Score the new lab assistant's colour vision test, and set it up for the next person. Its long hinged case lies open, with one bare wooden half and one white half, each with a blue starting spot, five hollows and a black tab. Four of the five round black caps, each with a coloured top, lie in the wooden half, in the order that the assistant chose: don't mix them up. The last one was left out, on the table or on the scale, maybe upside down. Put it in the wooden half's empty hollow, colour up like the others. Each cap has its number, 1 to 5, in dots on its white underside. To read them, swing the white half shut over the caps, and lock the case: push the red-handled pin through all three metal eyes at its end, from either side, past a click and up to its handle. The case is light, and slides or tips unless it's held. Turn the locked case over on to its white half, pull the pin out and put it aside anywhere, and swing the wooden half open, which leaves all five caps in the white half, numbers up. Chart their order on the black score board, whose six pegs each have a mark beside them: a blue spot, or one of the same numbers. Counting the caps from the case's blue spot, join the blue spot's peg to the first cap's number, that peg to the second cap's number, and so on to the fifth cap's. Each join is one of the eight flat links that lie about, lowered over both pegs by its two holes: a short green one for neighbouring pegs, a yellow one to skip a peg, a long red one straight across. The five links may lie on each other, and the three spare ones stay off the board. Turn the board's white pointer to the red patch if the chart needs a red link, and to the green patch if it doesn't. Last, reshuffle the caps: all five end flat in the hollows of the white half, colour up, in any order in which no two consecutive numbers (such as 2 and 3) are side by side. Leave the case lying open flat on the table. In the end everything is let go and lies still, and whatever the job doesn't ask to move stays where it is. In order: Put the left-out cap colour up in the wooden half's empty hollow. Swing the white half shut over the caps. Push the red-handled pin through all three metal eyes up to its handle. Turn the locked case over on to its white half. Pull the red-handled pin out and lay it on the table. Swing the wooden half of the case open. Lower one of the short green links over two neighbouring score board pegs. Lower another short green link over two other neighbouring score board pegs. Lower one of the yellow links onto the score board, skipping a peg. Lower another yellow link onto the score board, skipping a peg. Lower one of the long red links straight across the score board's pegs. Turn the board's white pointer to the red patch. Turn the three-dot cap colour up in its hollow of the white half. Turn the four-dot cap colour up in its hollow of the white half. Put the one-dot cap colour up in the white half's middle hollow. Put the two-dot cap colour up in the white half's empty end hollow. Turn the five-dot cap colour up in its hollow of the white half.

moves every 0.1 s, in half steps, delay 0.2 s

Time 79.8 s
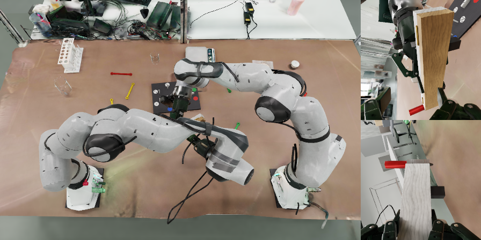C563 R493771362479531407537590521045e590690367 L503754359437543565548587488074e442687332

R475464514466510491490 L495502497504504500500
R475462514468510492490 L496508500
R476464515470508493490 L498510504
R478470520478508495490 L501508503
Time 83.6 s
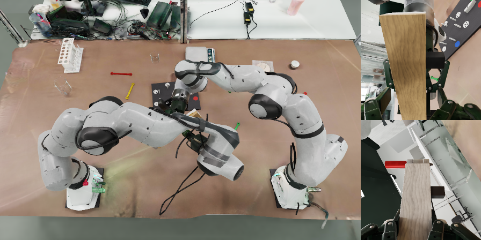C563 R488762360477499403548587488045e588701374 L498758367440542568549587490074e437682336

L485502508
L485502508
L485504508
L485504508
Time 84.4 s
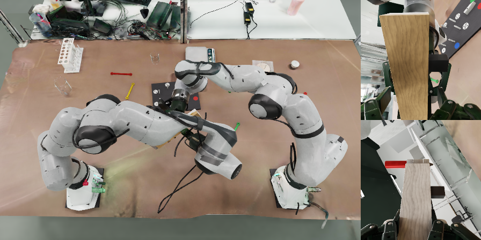C563 R489762360477499403549587488045e588701374 L497758369442543569550586489074e435680337

L495506493497498501460
L499506493497496501460
L496500495499496502460
L496500495499496502460
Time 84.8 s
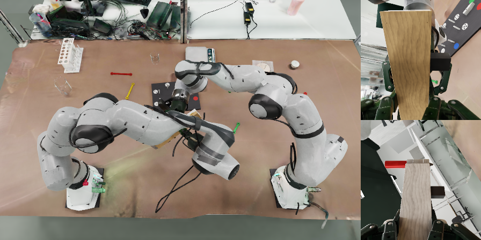C563 R488762360476499403549586488045e588701374 L497758369443543570551585488045e433679337

L496500495499496502460
L496500498
R504500502
R504500502
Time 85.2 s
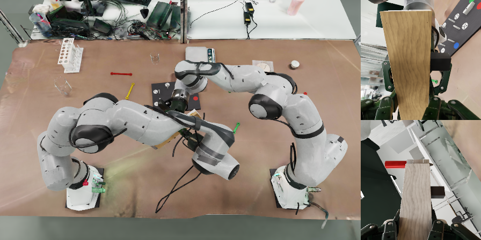C563 R488763359476500403549586488045e588701374 L496759369443544569551585488045e433679337

R504498502
R505500503
R505500503
R505500503
R505502503
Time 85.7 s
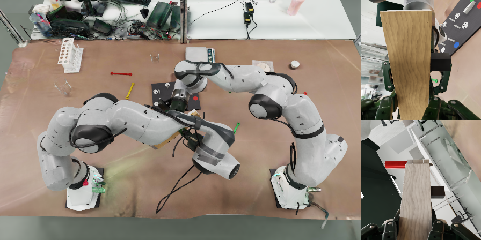C563 R488762359476500403549586488045e588700374 L496758369442544569551585489045e433679337

R505502503
R505502503
R505500503
R504500502
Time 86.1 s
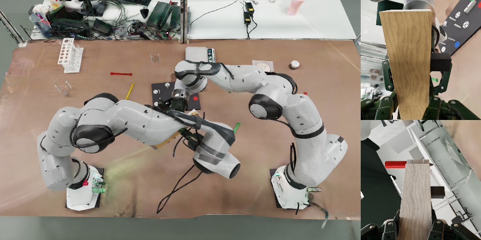C563 R488762359476500403549586488045e588700374 L496758369441544568551585489045e434679337

R504500502
R504500502
R504500502
R504500502
R504500502
R504500502500500500530
R504500500500500500530
R504500500500500500530
R504502502500500500524
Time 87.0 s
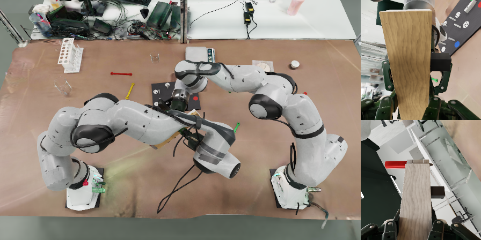C563 R488762359476500403549586488048e588700374 L496759369441544568551585489045e434679337

R497504496502500501511 L512496504
R495506493 L513492505502506496490
R493506492 L513490505502506496490
R493506492 L513490505502506496490
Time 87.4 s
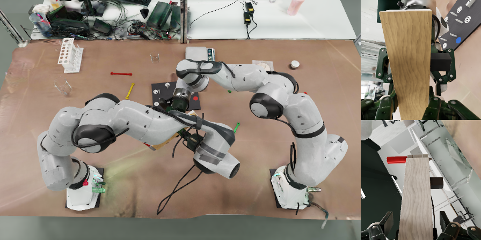C563 R490762361476499403549586487075e589700374 L494760368439543567549586489045e434680337

R494508495 L513490505502506496490
R495508497 L511490506504504497490
R496506500 L508490506
R495506502 L504494505
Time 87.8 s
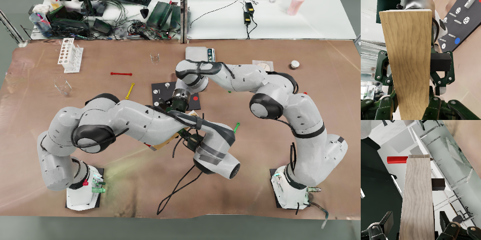C563 R489762359476499403549586487075e588700374 L495760368440544567550586489045e434680337

R501504521 L503498504
R505504539
R513504566503500499500 L506496497
R521504590504502497500 L511492488
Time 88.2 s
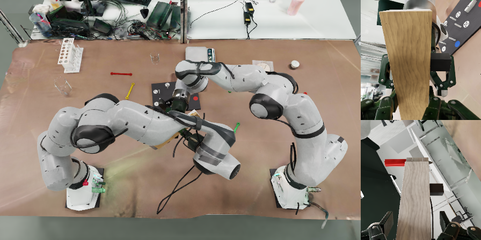C563 R489762360476500403549587488075e589700374 L496758368441543568551586489045e434679337

R518502582 L512492486
R527516570513502489500 L512488472500492496490
R535532554524504481500 L510486463500484491490
R538540544534508475494 L492494464500470482490
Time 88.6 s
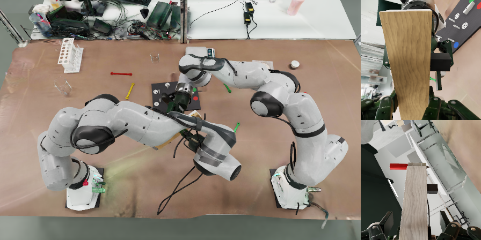C563 R492763369474505404548587491075e590700376 L498758367442544569552585489045e434679336

R540538539540512471494 L473508466499458477490
R545534530543514469491 L455522470498450474490
R551532524546516468500 L448526475497448471490
R552532521546516468494 L444524478496448469490
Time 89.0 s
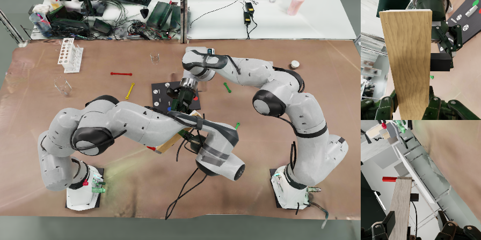C563 R497771377472524407556583504069e593696374 L498756363440548564561580497045e434679336

R553532519544518467500 L444522478497450467490
R555534520544518467494 L440518477497450467490
R554536522543520469500 L436518476497450467490
R556538522543520469494 L434518475499452468490
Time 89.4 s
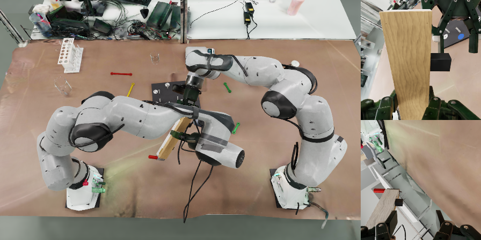C563 R504777383471550418567572520063e596684366 L493759361435557550571569513045e431677338

R556538522543520470500 L432518474499452468490
R556536522543520470494 L433518472499450468490
R556536522543522470500 L433518472499450468490
R555534524544522471494 L437518474500450466490
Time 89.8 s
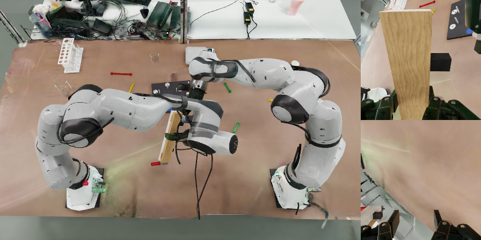C563 R511785388474572436577556531057e600675358 L487761360436568537577556529045e424671339

R553534523544522471500 L439518475500450466490
R553534523544522471494 L445520480500448466490
R553534523543522473500 L449520485500448466490
R555534524543522473494 L457524491500448466490
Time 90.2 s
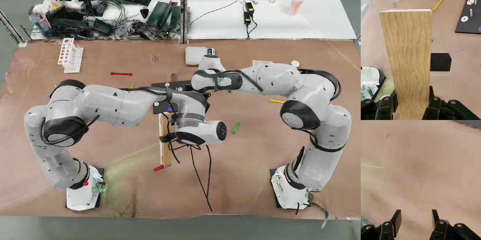C563 R518792393481589458586536537051e603669350 L481764358442578524577543547045e413664338

R554534526542522475500 L464526495500448466490
R554544526544524476494 L473530500500448466490
R553556528543524477500 L482532504500448466490
R541570517532520483500 L490534511499446463490
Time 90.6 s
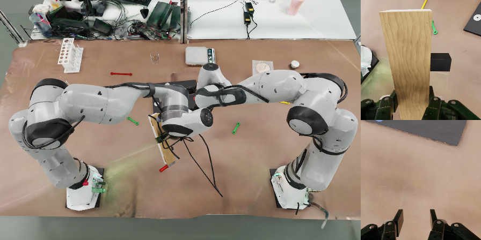C563 R526798398492598482591515538045e605667345 L477768360452586514571530563045e404659334

R527582509519516490500 L498536517499446463490
R514562507508514493500 L505536525499446463490
R506544514505512496500 L511538531498446465490
R502526517502512496500 L519540537498446465490
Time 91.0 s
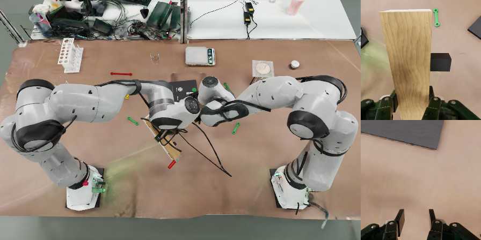C563 R531807399498600499594502535042e604666342 L477773364465594506560517578045e397657332

R499514515502512496500 L523542542498444465490
R497508514502510496500 L529542544498444465490
R497508514502510496500 L532542546498444465490
R496508512501508498500 L536544548496446464490
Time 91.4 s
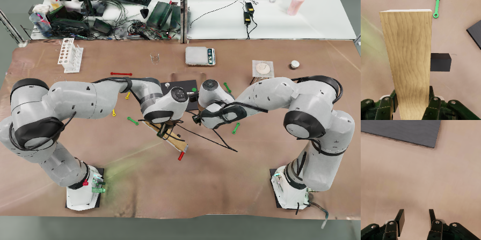C563 R532811399499600500594501534042e602668343 L480780373481598502544507590045e395656333

R493508510501506498500 L538548549496446464490
R492506507 L540552553496444464490
R493504505 L542554554495444466490
R496502503 L543556556493444465490
